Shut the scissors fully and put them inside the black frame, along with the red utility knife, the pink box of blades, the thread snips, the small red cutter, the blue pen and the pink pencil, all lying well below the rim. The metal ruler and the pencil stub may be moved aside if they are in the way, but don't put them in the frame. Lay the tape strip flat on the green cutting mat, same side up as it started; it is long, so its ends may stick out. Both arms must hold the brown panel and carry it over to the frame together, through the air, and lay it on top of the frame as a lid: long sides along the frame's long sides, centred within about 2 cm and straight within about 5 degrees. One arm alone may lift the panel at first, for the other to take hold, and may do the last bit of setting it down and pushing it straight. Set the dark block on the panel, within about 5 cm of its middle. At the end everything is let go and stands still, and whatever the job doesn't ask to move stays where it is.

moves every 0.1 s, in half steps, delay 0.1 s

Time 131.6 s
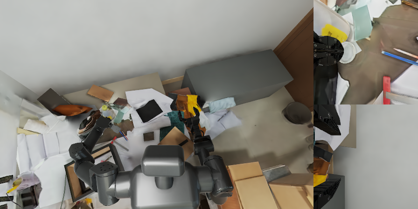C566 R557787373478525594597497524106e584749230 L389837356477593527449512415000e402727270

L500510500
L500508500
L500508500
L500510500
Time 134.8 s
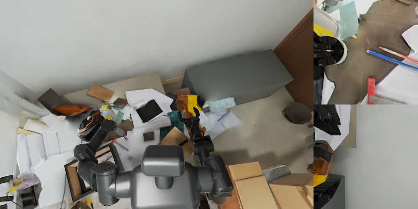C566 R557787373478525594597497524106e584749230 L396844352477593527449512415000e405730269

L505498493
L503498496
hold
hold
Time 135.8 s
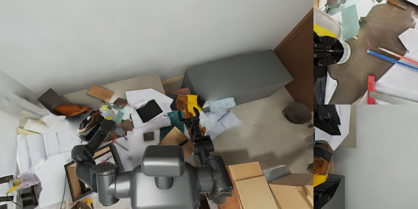C566 R557787373478525594597497524106e584749230 L397839351477594527448511415001e401728266

L547488468487522494509
L553498465485526494500
L535502477488516496500
L529500482490512497507
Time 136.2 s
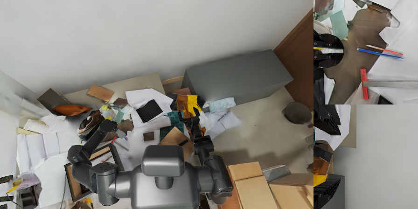C566 R557787373478525594597497524106e584749230 L406837345484597520437506423010e399726265

L533502480490516497506
L535504477488516496505
L520502485492510499500
L517502490494508497506
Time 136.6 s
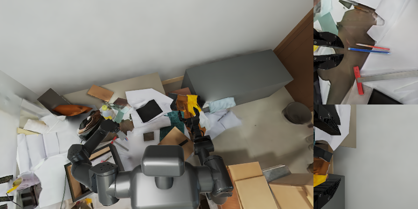C566 R557787373478525594597497524106e584749230 L411838342487598515430502428016e399725266

L520506489494508497506
L517506490496508497500
L515506490496506499500
L511506491496506499500
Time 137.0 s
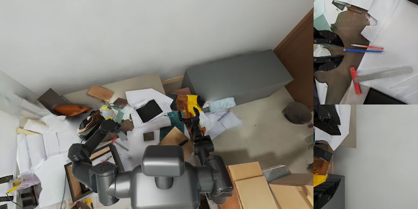C566 R557787373478525594597497524106e584749230 L414839339489599513427501432021e399725267

L513504494496504499500
L509504495498504500500
L509504493498504498500
L509504493496504497500
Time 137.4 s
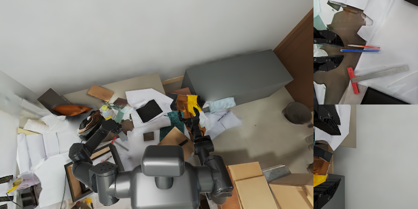C566 R557787373478525594597497524106e584749230 L416839338490599511425500434021e400726267

L507502495
L504502499
hold
hold
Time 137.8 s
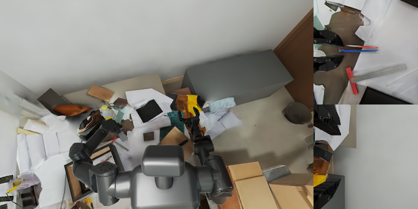C566 R557787373478525594597497524106e584749230 L417839338491599510424500435021e400726267

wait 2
L505500495500500500505
L508500489500500500505
L508500487
L504500488
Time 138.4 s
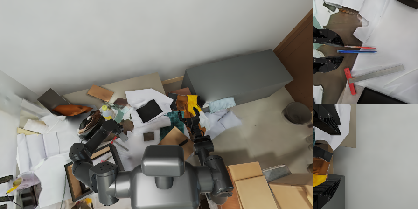C566 R557787373478525594597497524106e584749230 L419840336491599510424500435025e399726267

L503500490
L504500488
L504500488
L503500492
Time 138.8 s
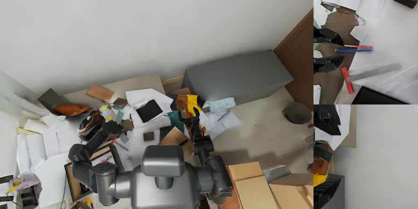C566 R557787373478525594597497524106e584749230 L420840334491599510424500435026e399726266

hold
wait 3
L498502500
L498506500
L498510500
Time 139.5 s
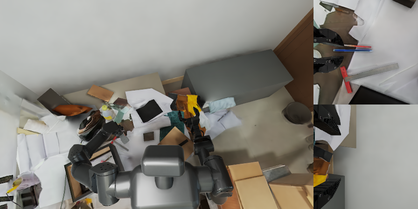C566 R557787373478525594597497524106e584749230 L419840334491599510424500435026e399726265

L502510500
L502512498
L502512498500498500500
L502512498
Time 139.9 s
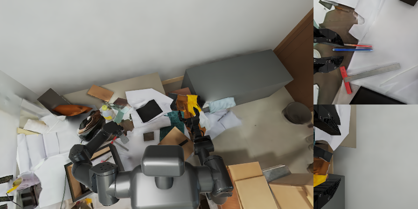C566 R557787373478525594597497524106e584749230 L419842334491599510425500434026e400727265

L502512498
L502512498
L502512498
L502512498
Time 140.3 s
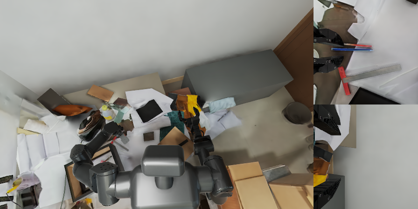C566 R557787373478525594597497524106e584749230 L419844334490599510425500433026e400728266

L502508498
L504508499
L504508499
L502508498
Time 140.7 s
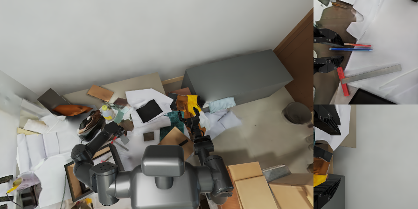C566 R557787373478525594597497524106e584749230 L419845334490599510425500434026e401728266

L502508500
L504510501
L504510501
L502508500
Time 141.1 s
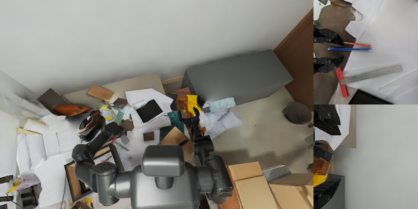C566 R557787373478525594597497524106e584749230 L419846334490599510425500434026e402729267

L502508500
L500500500
L500500500
hold
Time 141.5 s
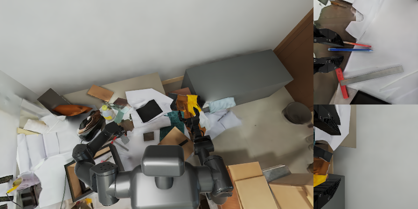C566 R557787373478525594597497524106e584749230 L419846334491599510425500434026e402729267

hold
L500500500500500500475
L500500500500500500475
L500500500500500500482
hold
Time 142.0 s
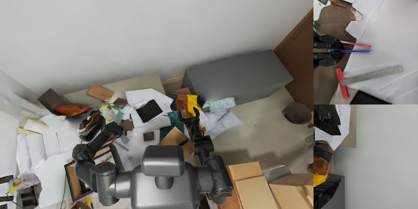C566 R557787373478525594597497524106e584749230 L419846334491599510425500434004e402729267

hold
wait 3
L497470494498498498497
L493438489497498495497
L484410482493496493497
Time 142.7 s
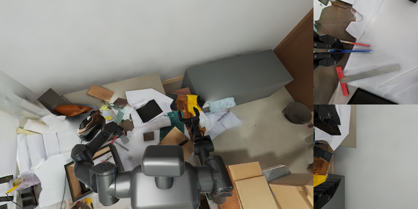C566 R557787373478525594597497524106e584749230 L418841333492599509426500433004e398725265

L484398472489494488497
L480392469489494488497
L478392469489494488497
L477398463491494489497
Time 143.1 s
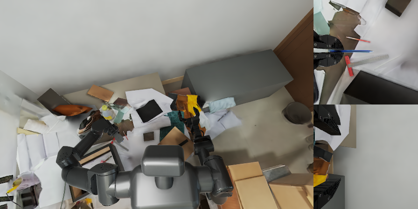C566 R557787373478525594597497524106e584749230 L415820326500600499430500429004e388713258

L469402458491492491497
L462416438491488491497
L455428431493486493497
L453456429495486495497
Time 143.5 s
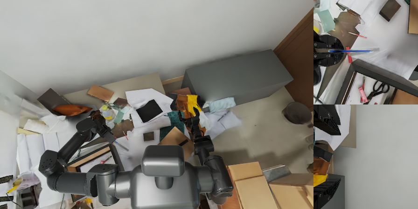C566 R557787373478525594597497524106e584749230 L407803314508600494436500423004e380698250

L460474436498488498497
L462484434496488499497
L478492457496494499497
L477498459498492500497
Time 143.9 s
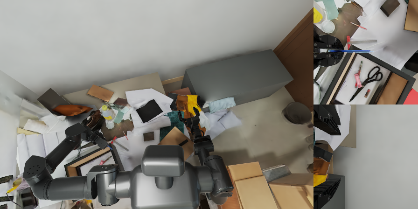C566 R557787373478525594597497524106e584749230 L399798304509599493443499418004e377684243

L473500446500490498497
L457500430498488502497
L476502454498492502497
L478502455498492500497e502458498
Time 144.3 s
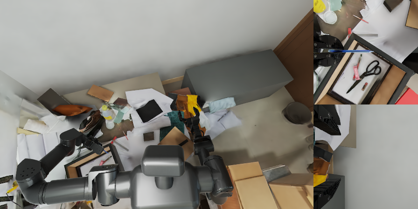C566 R557787373478525594597497524106e584749230 L393798294509599494449499414004e377675239

L473500446500488498497e505448497
L457500432498488502497
L476502454498492502497
L478502455498492500497
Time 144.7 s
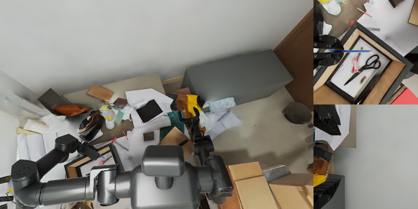C566 R557787373478525594597497524106e584749230 L387798284510599495455500411004e378666238

L473502448500490498497
L457502430498486502497
L472502452498490502497
L474502454498492502497
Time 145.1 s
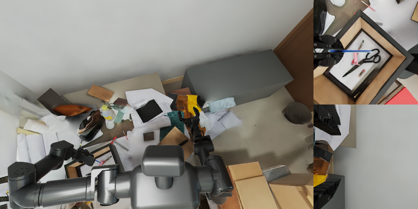C566 R557787373478525594597497524106e584749230 L381798274511599496462500407004e379661237

L469502447500488500497
L457504432498486500497
L474504454496492499497
L474512456497490504497
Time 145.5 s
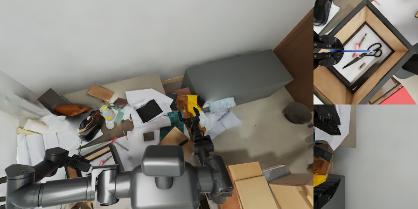C566 R557787373478525594597497524106e584749230 L375799265511599496469500405004e380659236

L470522452499484504497
L461528432497480504497
L477518459498488502497
L482532465497488506497
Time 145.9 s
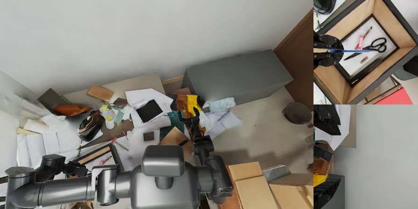C566 R557787373478525594597497524106e584749230 L369803256509600497480499402004e379661235

L482550469501482508497
L482560455499480508497
L488536470499488504497
L492542483499488506497
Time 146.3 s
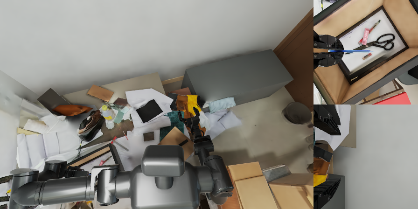C566 R557787373478525594597497524106e584749230 L366812250505600498491499400004e378667235

L490560486499484510497
L499574480499482510497
L498546486499490506497
L497546490499490506497
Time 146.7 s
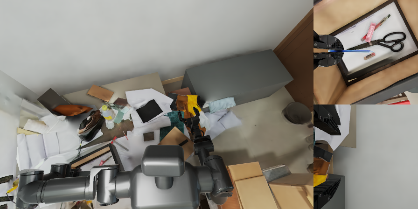C566 R557787373478525594597497524106e584749230 L364823248498600498501498400004e377676236

L491560493501484510497
L502570488501484508497
L501546490499490506497
L497536492499492506497
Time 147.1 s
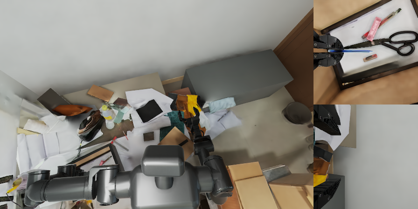C566 R557787373478525594597497524106e584749230 L363834246492600498511499401004e377685236

L497536494499490506497
L501538492499492504497
L499530494499494504497
L497524495499494504497
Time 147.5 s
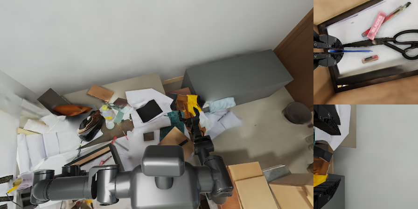C566 R557787373478525594597497524106e584749230 L362840245489599497517499401004e378692236

L500518498
L500516498500498502497
L498512498500496502497
L502512498
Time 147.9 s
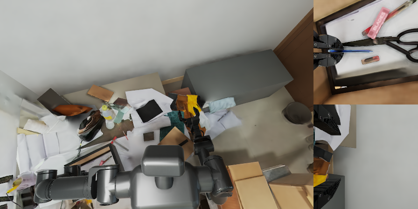C566 R557787373478525594597497524106e584749230 L362843245487599497520499402004e379695237

L500512498
L500512498502498502497
L500510498
L502506498500498500515
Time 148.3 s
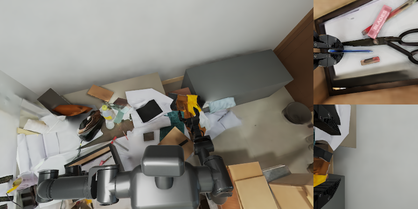C566 R557787373478525594597497524106e584749230 L362845245486599497521500402004e379697237

L502502498500500500515
L502502500500500500513
L502502500500500500505
hold
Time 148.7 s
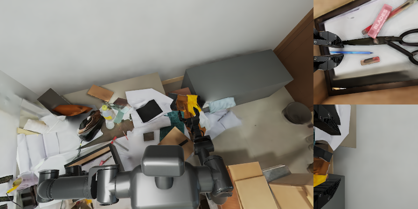C566 R557787373478525594597497524106e584749230 L362845245486599497522500402018e379697237

hold
hold
hold
hold
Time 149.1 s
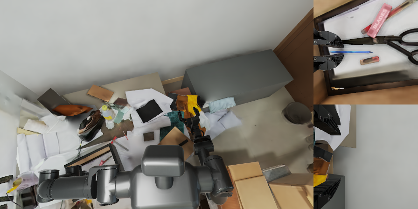C566 R557787373478525594597497524106e584749230 L362846244486599497522500402018e379695237

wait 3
L510454514501504492500
L519410527502508484500
L515386536503508480500
L523388537503508478500
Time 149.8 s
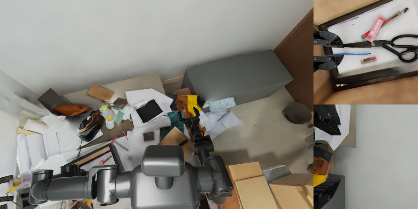C566 R557787373478525594597497524106e584749230 L365831248496600498518499402018e378684236

L529392542503510480500
L532394549502512482500
L543410566502516484500
L548422577502518486500
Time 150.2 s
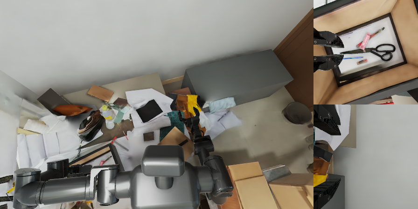C566 R557787373478525594597497524106e584749230 L371811257508600498509497400018e378668236

L552450578504518488500
L541470570503516492500e500490512
L544480562501516494500e498500516
L533488541501510496500
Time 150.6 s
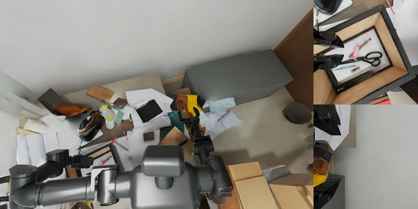C566 R557787373478525594597497524106e584749230 L380803272514599498498498400018e378664237

L533496543500510498500
L536500549498512498500
L549498569501516496500
L530496546500510498500
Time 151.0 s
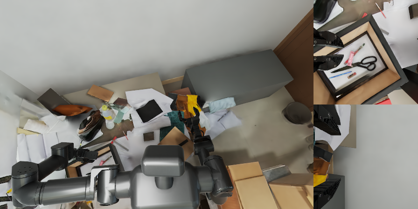C566 R557787373478525594597497524106e584749230 L386803281515599495489497401018e378667238

L532496549502510498500
L535498553500512498500
L547498567501516496500
L528498546500510498500
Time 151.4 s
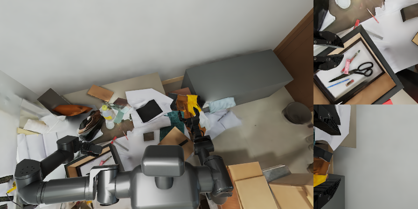C566 R557787373478525594597497524106e584749230 L393803290516598494481497402018e377674240

L528498550502510498505
L531500555500512500505
L543498568502514498500
L528496548502510498500
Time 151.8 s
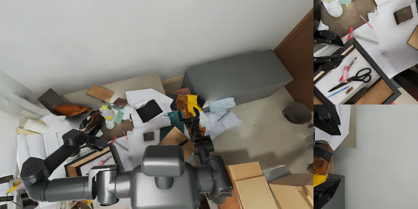C566 R557787373478525594597497524106e584749230 L400803301516598492473497404022e377684242

L528496548502510498500
L531498555500512500500
L545498567501514496500
L528498548500510498500
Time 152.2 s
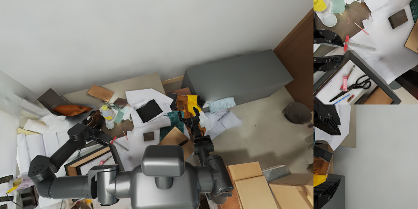C566 R557787373478525594597497524106e584749230 L407803311516598490465497407022e379694246

L526504548502512500500
L531510555502516500500
L546512565502518498500
L526506544502512500500
